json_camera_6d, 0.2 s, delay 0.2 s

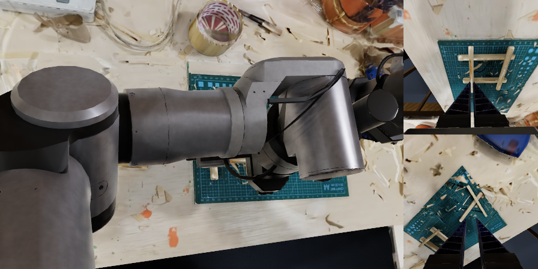R 237 -16 778, -30 13 95, 76 64 15, 24. L 78 41 737, -22 21 95, -7 -98 20, 7. Camera 703, 33 -21 -92
{"right": {"position": [0.237, -0.016, 0.778], "rotation": [0.582, -0.760, 0.288, 0.756, 0.636, 0.151], "gripper": 0.024}, "left": {"position": [0.078, 0.041, 0.737], "rotation": [-0.973, 0.028, -0.230, -0.075, -0.977, 0.198], "gripper": 0.007}}

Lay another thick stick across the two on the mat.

{"right": {"position": [0.259, -0.011, 0.786], "rotation": [0.344, -0.915, 0.210, 0.889, 0.390, 0.241], "gripper": 0.026}, "left": {"position": [0.075, 0.044, 0.747], "rotation": [-0.973, 0.022, -0.232, -0.070, -0.977, 0.201], "gripper": 0.022}}
